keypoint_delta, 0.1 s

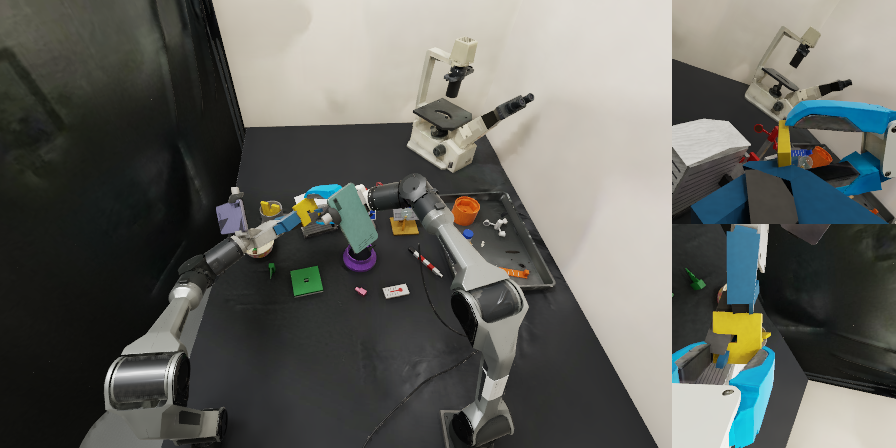R -66 620 603, -74 56 37, -40 -82 42, 60. L -110 599 584, 65 4 76, 65 -55 -53, 9. Camera 858, -1 75 66, 100 1 0

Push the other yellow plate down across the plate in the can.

R500500500497494503503506497 L500500500494505505506495495
